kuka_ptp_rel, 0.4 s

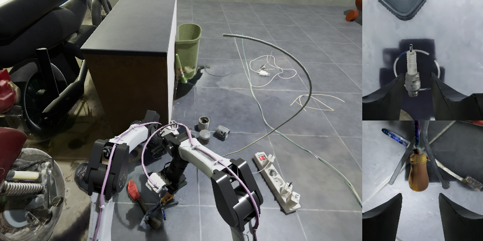R joints 35 118 92 -72 -31 -106, 271 30 74, -39 36 -85, 66 75 2, 48. L joints -12 130 99 -38 16 45, 479 108 21, 28 -33 -90, -85 -53 -7, 34. Camera -44 -3 821, 68 0 -74, 3 -100 3

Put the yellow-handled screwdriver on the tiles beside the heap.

R: PTP_REL {A1 0.05, A2 -0.42, A3 -0.53, A4 0.51, A5 -0.02, A6 0.20}
R: GRIP(47.3)
